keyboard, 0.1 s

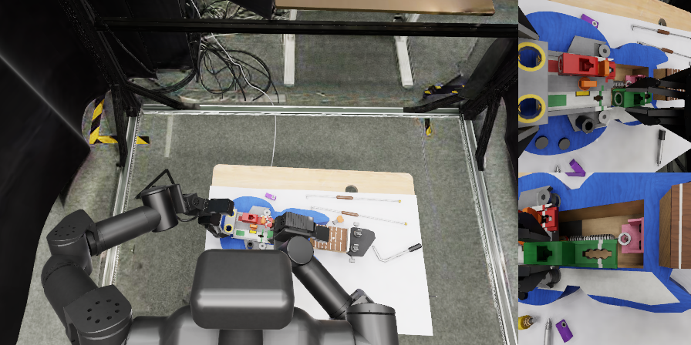R 71 1232 246, -27 96 4, -14 0 -99, 26. L -78 1241 293, 60 79 -9, -14 0 -99, 88. Camera 1364, 2 93 36, 100 -2 0

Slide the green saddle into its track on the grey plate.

R> a1 f3 s1 x26 L> x41
